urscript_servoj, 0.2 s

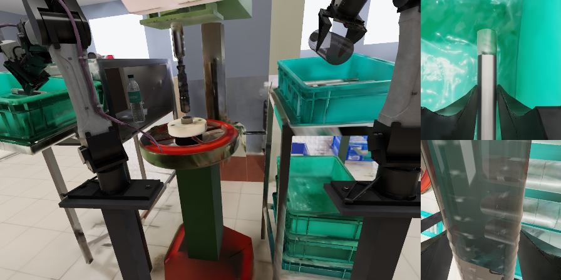R joints -4 90 111 -82 -19 3, 314 -275 298, 49 29 -82, 4 -95 -31, 67. L joints 54 100 89 -18 -21 -30, 263 752 242, 18 87 -45, 96 -5 29, 22. Camera -404 -5 277, 93 15 -34, 13 -99 -7
servoj([-0.0709, 1.5691, 1.9347, -1.4236, -0.3339, 0.0571]) # right
rq_move(58) # right
servoj([0.9402, 1.7492, 1.5597, -0.3157, -0.3741, -0.5225]) # left
rq_move(191) # left

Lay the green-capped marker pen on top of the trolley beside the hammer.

servoj([-0.0344, 1.5123, 1.9108, -1.3968, -0.3495, 0.0790]) # right
rq_move(110) # right
servoj([0.9435, 1.7141, 1.6401, -0.3916, -0.3668, -0.5109]) # left
rq_move(236) # left
